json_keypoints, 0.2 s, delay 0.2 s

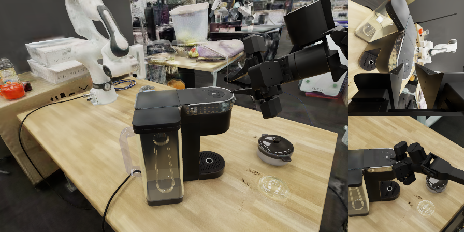R 523 187 354, 85 24 -47, 50 -9 86, 25. Camera 255 582 536, 69 -51 -50, -62 -79 -5
{"arm": {"points": [420.7, 158.1, 409.9, 511.6, 188.8, 334.4, 534.2, 184.8, 373.6]}}

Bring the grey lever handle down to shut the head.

{"arm": {"points": [414.3, 156.5, 417.2, 504.1, 187.1, 339.6, 528.8, 182.8, 382.4]}}
